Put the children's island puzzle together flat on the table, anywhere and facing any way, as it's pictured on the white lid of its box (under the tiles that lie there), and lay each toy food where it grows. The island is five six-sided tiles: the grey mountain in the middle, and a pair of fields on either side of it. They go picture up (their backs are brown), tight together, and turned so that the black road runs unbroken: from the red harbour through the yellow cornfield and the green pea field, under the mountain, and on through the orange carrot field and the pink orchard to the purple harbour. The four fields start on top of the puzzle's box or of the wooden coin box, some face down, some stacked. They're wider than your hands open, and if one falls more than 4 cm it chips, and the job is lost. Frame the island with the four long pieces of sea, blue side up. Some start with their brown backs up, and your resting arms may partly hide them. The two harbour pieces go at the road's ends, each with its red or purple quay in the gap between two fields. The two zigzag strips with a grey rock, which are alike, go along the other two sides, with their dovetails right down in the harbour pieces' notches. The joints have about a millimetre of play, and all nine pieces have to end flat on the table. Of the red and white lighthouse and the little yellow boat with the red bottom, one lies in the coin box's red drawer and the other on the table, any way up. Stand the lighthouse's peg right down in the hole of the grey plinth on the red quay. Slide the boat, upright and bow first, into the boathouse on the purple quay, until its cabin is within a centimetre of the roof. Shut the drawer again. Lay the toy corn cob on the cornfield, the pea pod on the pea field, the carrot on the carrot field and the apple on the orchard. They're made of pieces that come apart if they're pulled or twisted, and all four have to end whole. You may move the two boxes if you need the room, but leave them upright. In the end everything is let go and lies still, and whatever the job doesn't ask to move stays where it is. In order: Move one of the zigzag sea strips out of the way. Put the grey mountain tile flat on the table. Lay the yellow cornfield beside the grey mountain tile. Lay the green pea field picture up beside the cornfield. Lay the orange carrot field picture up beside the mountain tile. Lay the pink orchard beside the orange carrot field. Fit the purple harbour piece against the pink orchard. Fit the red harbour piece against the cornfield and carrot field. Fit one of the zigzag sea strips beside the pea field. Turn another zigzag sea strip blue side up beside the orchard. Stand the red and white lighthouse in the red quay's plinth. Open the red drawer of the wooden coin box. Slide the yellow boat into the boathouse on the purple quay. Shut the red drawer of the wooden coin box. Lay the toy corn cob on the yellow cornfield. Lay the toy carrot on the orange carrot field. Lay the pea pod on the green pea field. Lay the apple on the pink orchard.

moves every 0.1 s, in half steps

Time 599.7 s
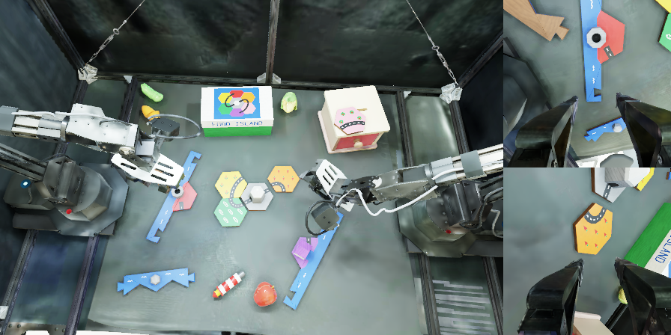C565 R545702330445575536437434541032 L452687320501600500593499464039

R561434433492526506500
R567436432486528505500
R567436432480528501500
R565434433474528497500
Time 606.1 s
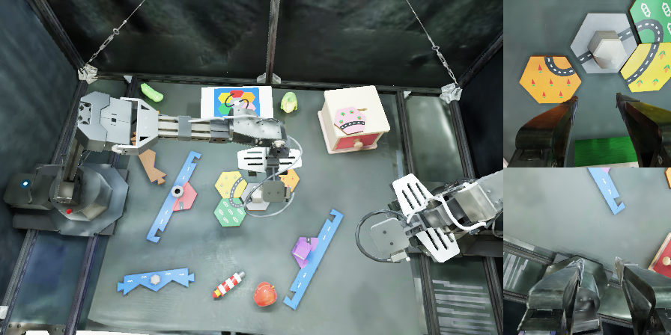C565 R580664292490599510457486589032 L518705337491600501400491496039

L543490514495540490500
L543488514495540490500
L543488514497540490500
L539490512497538490500
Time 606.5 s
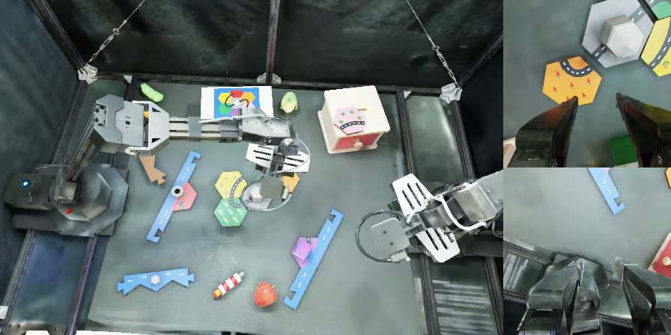C565 R580664292490599510457486589032 L525707338494600501403494523039

L535486510498532492500
L531484510498524492500
L520482507498514492500
L518482507500512492500
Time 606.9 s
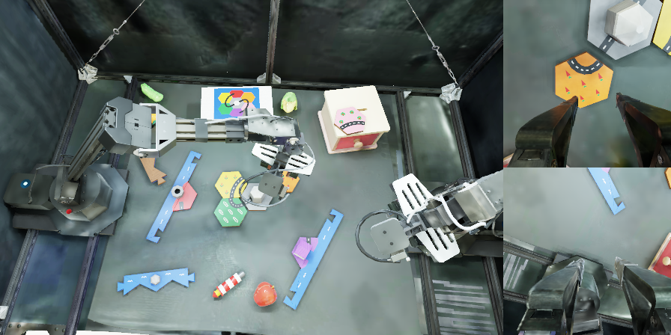C565 R580664292490599510457486589032 L529708339496600501408496538039

L520482507500514492500
L522482509500516492500
L522482509498518492500
L519480509498514492500
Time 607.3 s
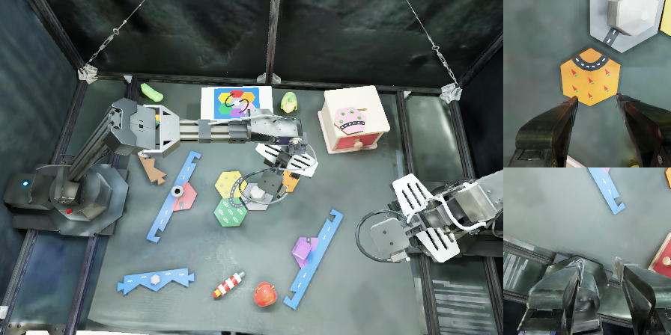C565 R580664292490599510457486589032 L531709340498600501412497548039

L512480507500508494500
L510478505
L508476504
L506476502
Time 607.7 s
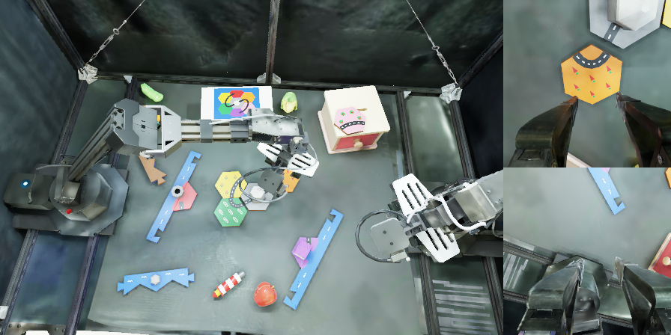C565 R580664292490599510457486589032 L532709340498600502413497550039

L504478502
L506478502
L506478502
L504480502
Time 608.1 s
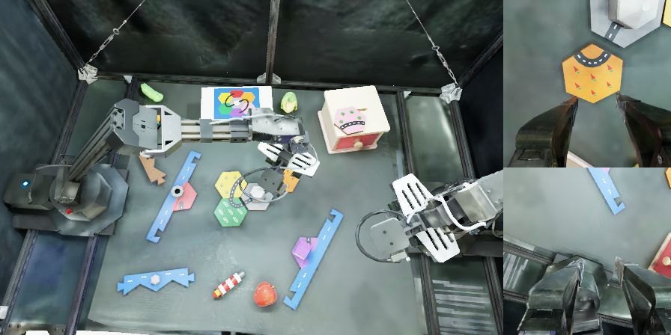C565 R580664292490599510457486589032 L533708340498600501413498550039

L502484502
L502484502
L502486500
L500494500
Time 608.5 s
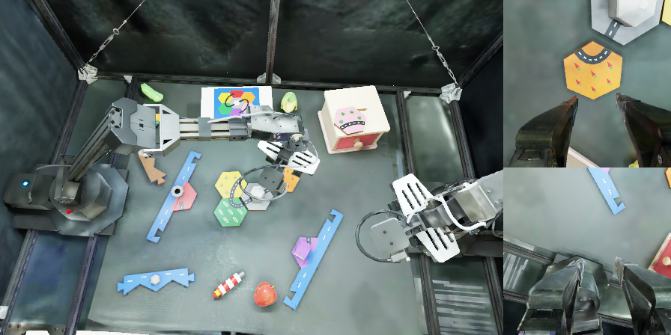C565 R580664292490599510457486589032 L533706341500600501413499550039

hold
hold
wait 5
L511520519
L522538537
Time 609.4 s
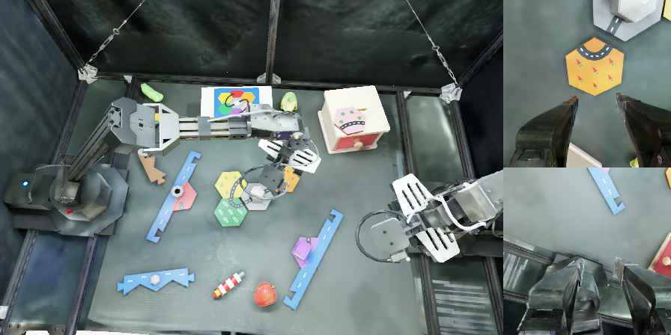C565 R580664292490599510457486589032 L534706342502600501414501550040

L518542533
L514552533
L513552527498502504500
L513552523
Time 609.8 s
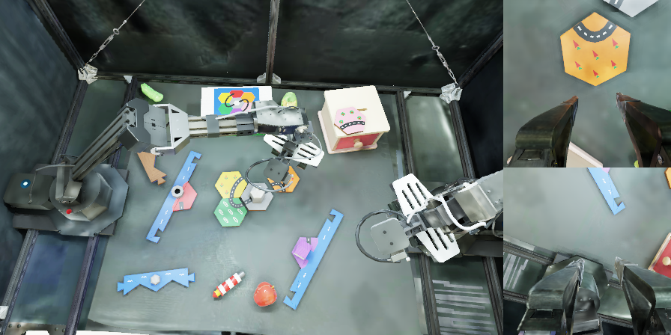C565 R580664292490599510457486589032 L538711348502600501414501551040

L507544518
L502542508
L500542502
L500544498
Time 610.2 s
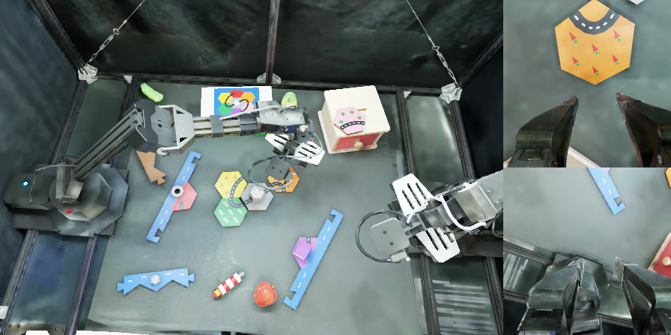C565 R580664292490599510457486589032 L539714350502600501414501551040

L498540498
L496542498
L494542498
L492544496498500506500
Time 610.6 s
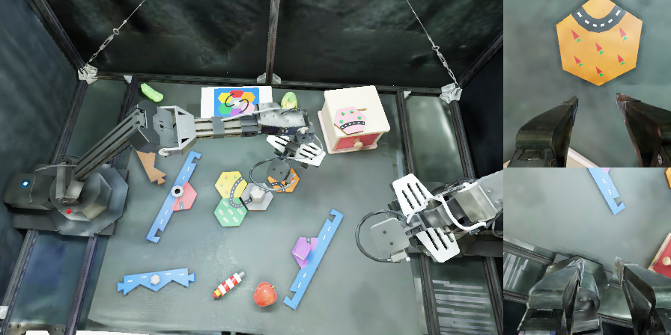C565 R580664292490599510457486589032 L540716350503600501414502551040

L490542497498500506500
L490540497498500508500
L490534499498500508500
L490530497498500508500
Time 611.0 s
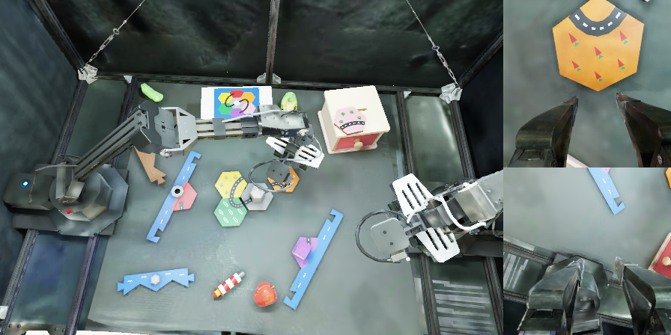C565 R580664292490599510457486589032 L539718350502600501414501551040

L492524498
L494522498
L494524498
L496518498
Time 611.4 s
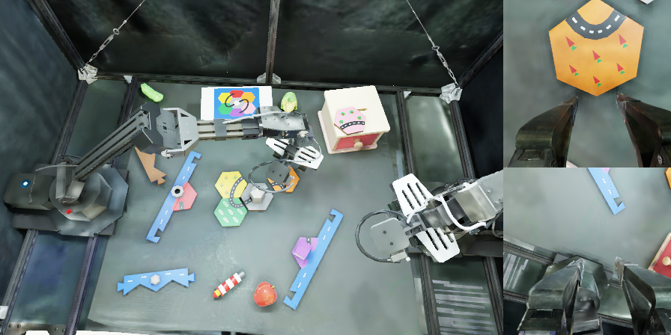C565 R580664292490599510457486589032 L539720350500600501414500551040

L498510498
hold
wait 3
L498500492
L493500486
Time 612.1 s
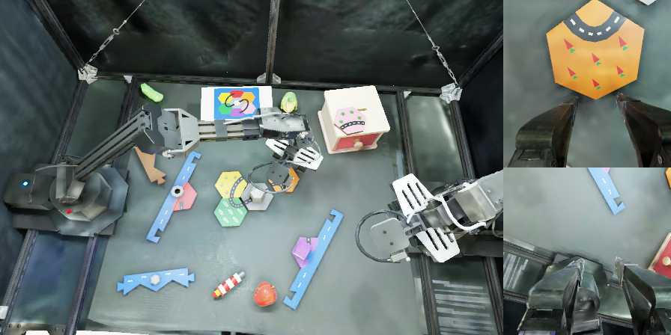C565 R580664292490599510457486589032 L539722350500600501414499551040

L487500479
L485498477
L485498475
L484498471
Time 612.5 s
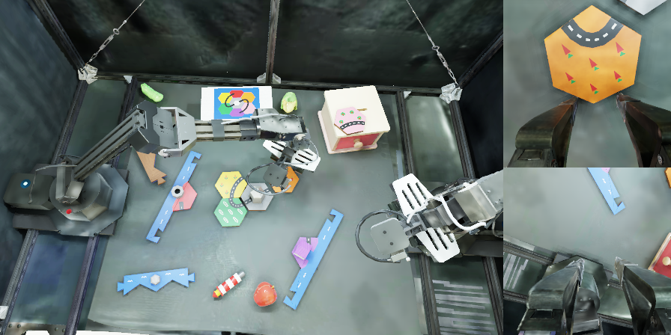C565 R580664292490599510457486589032 L537722349500600501413500550040

L484498469
L486500471
L489498473
L489498475
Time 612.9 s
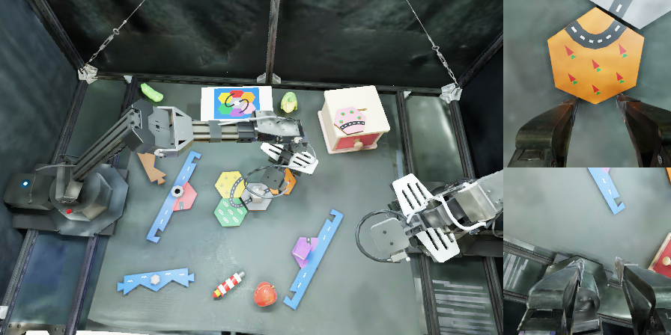C565 R580664292490599510457486589032 L535722347500600501413500550040

L491498476
L493498480
L495500480
L495498482
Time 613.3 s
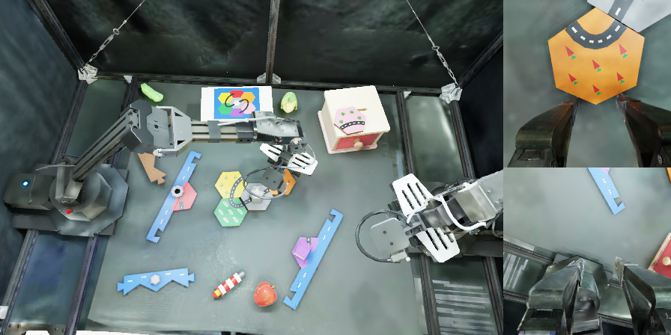C565 R580664292490599510457486589032 L535722347500600501413500550040

L495498482
L497498484
L499498490
L500498492
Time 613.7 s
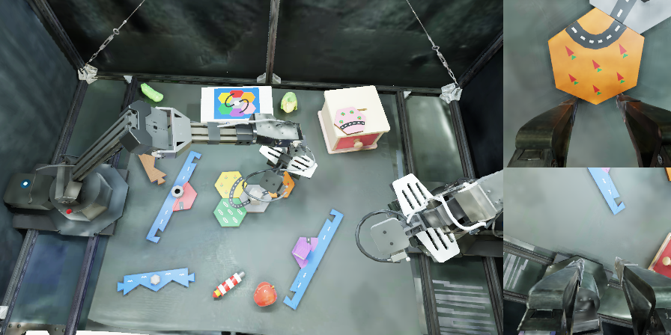C565 R580664292490599510457486589032 L534722345500600501414499551040

L498500496
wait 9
L502498506
L504498508
L507498510
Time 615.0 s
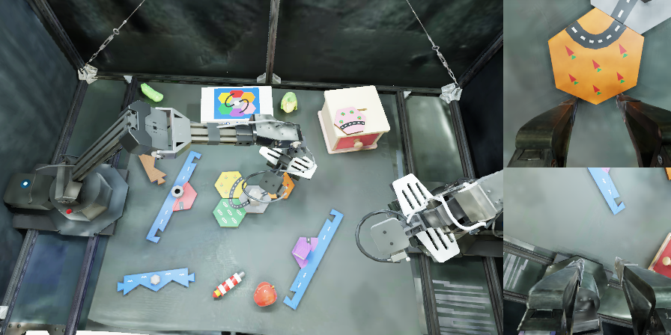C565 R580664292490599510457486589032 L534721344499600501414499551040

L507498514
L507494514
L505492512
L503490512
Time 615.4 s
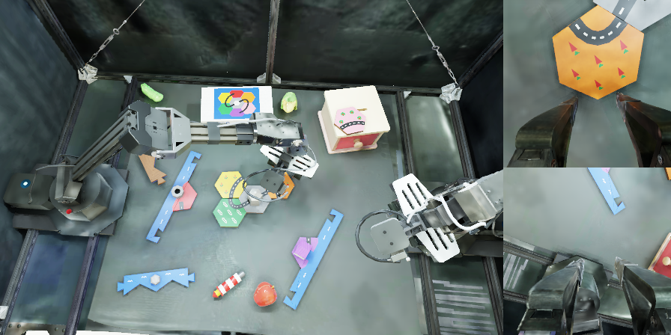C565 R580664292490599510457486589032 L535720344500600501414499551040

L503488512
L492464506
L480440503500496498500
L450422495502490496500
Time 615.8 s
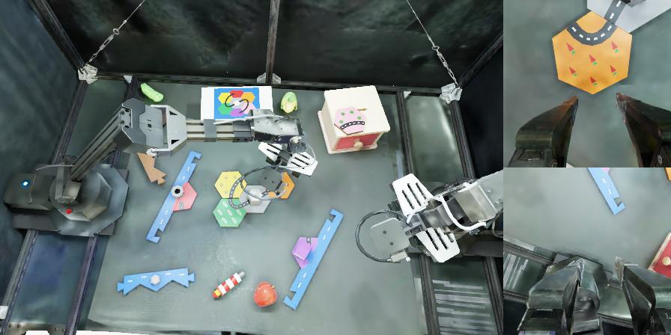C565 R580664292490599510457486589032 L532714343499600500413499550040

L423424484502486498500
L407430479502484498500
L402436473500486500500
L402438471500486500500
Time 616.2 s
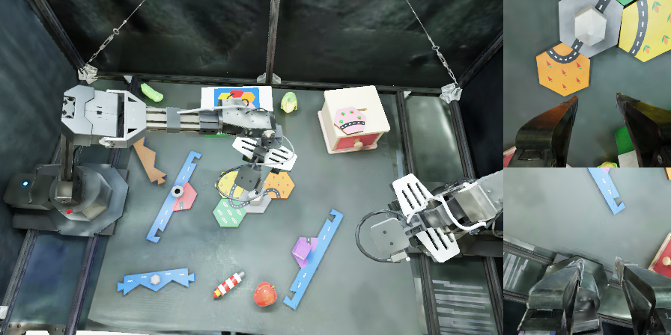C565 R580664292490599510457486589032 L516701339500600500409500541040

L402442473500486500500
L404444473500484500500
L402444473500484502500
L402444471500484502500
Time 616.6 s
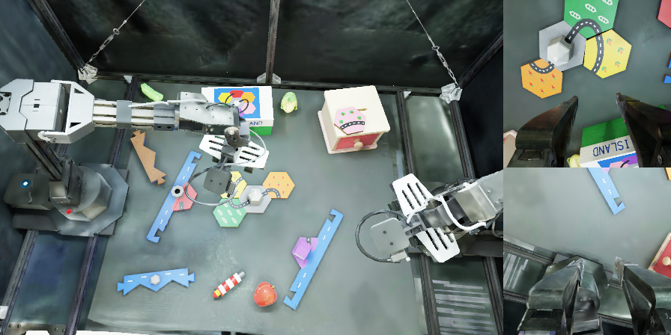C565 R580664292490599510457486589032 L499689334501600500405501532040

L402446469500486502500
L402448471500486502500
L402448473500486504500
L402452473500484506500
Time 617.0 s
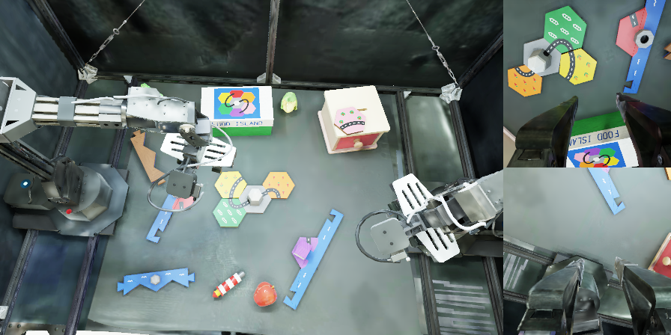C565 R580664292490599510457486589032 L481678328502600500403502523040

L402452471500484506500
L402452471500486504500
L404452471500486504500
L404452471500486506500
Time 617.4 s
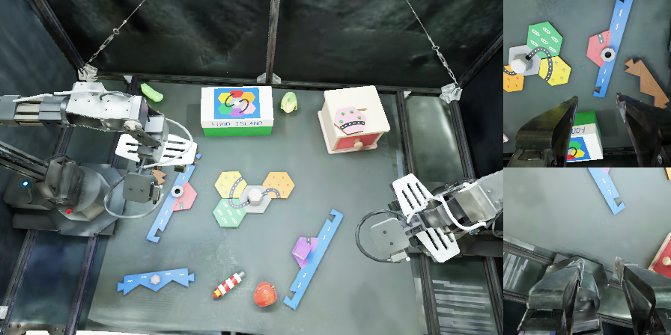C565 R580664292490599510457486589032 L463667323503600500401503514040

L406452471500486508500
L441476483502492508500
L478496493502496506500
L500510502502498508500
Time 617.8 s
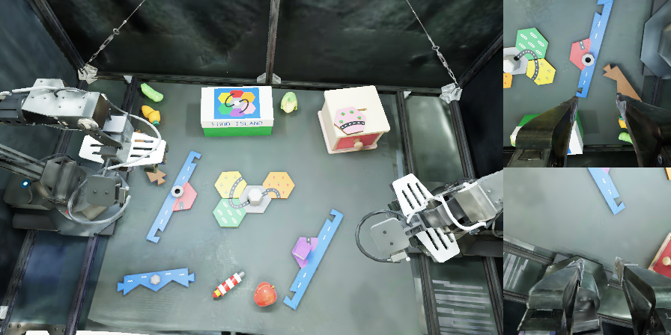C565 R580664292490599510457486589032 L453661320503600500400503509040

L506512504502498508500
L506514504502498508500
L508514504500498506500
L508510502
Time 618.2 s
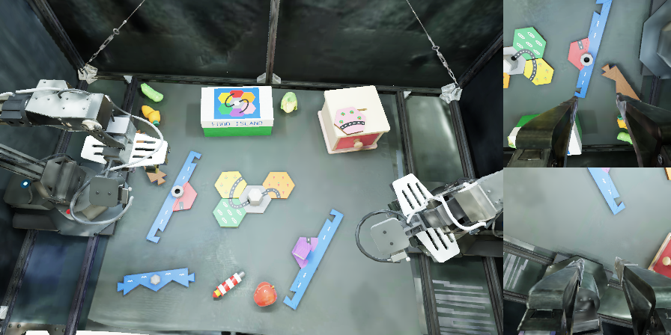C565 R580664292490599510457486589032 L453662320501600500400501509040

L504508502
L502504502
hold
R498476538
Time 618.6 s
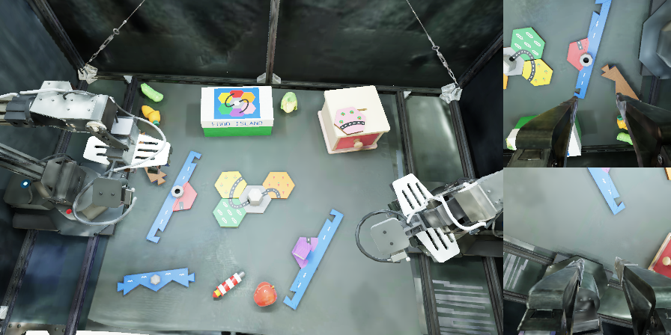C565 R580664293490599511456486589032 L454662320500600500400500509040

R496450576
R497456564
R500476532
R502492500
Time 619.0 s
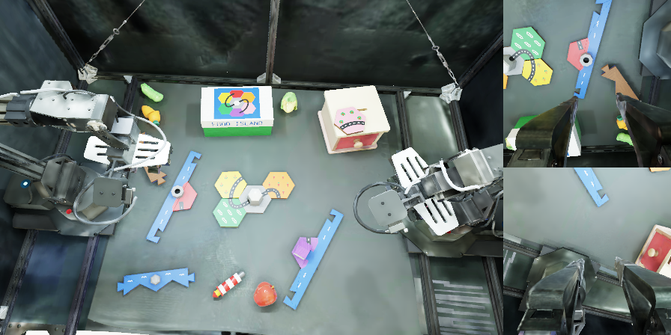C565 R579659302490599511457486589032 L454662320500600500400500508040

R502494496
R500494496
R500494496
R500496498
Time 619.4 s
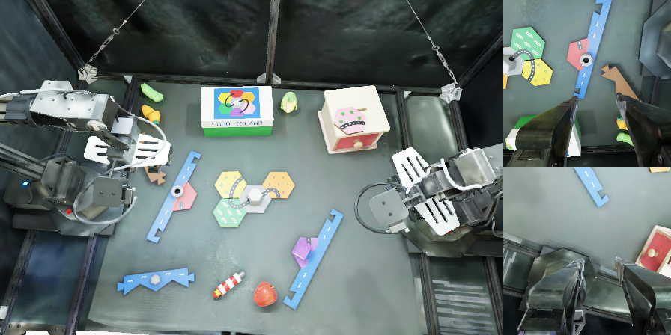C565 R579658302490599511457486589032 L454663320500600500400500508040

hold
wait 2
R496502504502498500500
R490504509502496498500
R487504517502492496500
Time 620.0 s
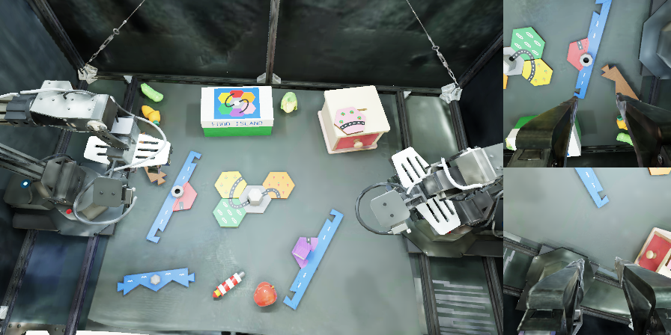C565 R579658302490599510454486588032 L454663320500600500400500508040

R479508525502490494500
R476510531502490494500
R474512537502488494500
R472514544502486492500
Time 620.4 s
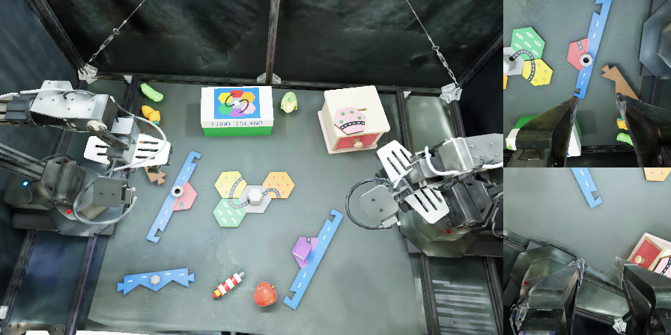C565 R575659308492599511445487583032 L454663320500600500400500508040

R471514550500484492500
R471516556500482492500
R473518561500480492500
R474518567500478492500
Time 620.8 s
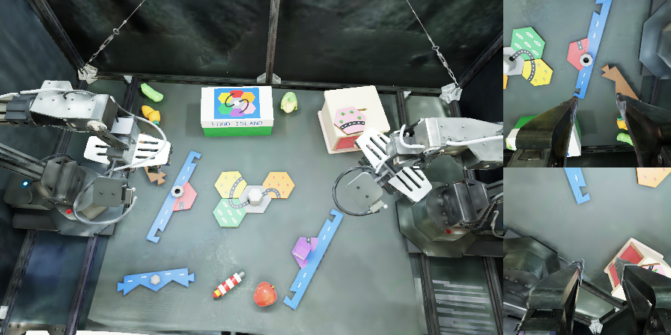C565 R570662317496599510433490574032 L454663320500600500400500508040

R476520573498478492500
R480522579498478492500
R484524583498480492500
R490526585496478492500
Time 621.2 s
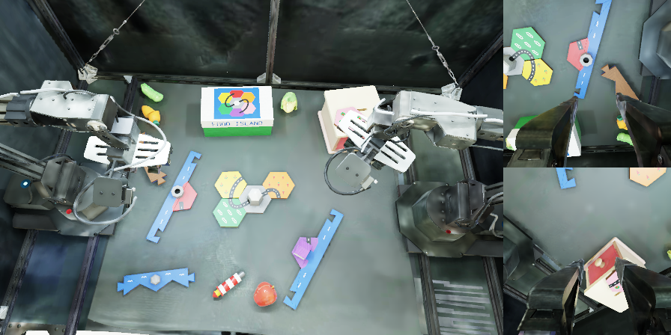C565 R566665331499600508421494562032 L454663320500600500400500508040

R495526586496478494500
R501524590494480494500
R505526588494480494500
R511526588494480496500
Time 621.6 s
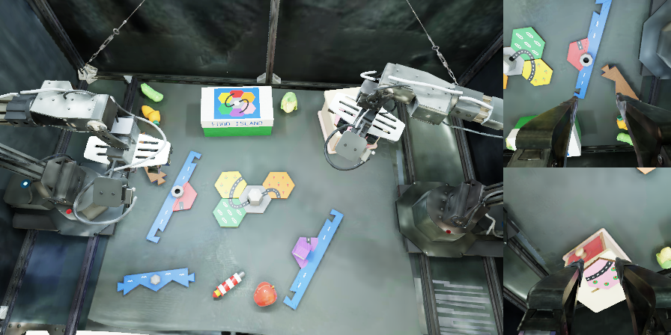C565 R566670346501600505413498548032 L454663320500600500400500508040

R516526583494480498500
R520524581496480498500
R524522577496484498500
R526522569496486498500
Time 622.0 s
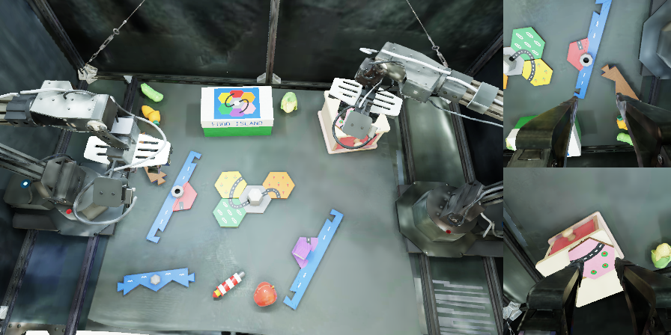C565 R569673360501600503407500536032 L454663320500600500400500508040

R525520563496486500500
R525518555496488500500
R524516547496490500500
R522514537496492500500
